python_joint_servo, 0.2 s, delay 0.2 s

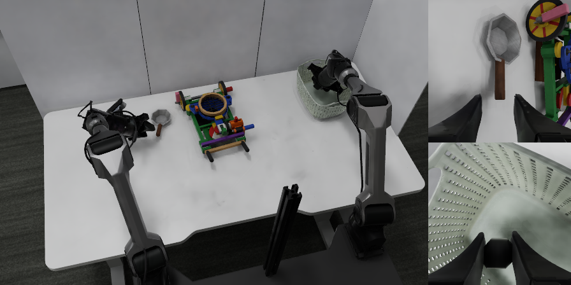R joints -6 134 -106 -1 35 46, 569 -379 56, 49 -7 -87, -70 -62 -35, 26. L joints 16 132 -95 -53 62 38, 487 258 56, 24 -66 -71, -2 -73 68, 32. Camera -433 230 1231, 57 -12 -81, -21 -98 0
right.servo_j([-0.111, 2.335, -1.844, -0.021, 0.617, 0.803])
right.gripper.move(0.026)
left.servo_j([0.279, 2.312, -1.654, -0.932, 1.076, 0.672])
left.gripper.move(0.032)

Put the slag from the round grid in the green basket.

right.servo_j([-0.111, 2.327, -1.837, -0.021, 0.619, 0.804])
right.gripper.move(0.046)
left.gripper.move(0.033)
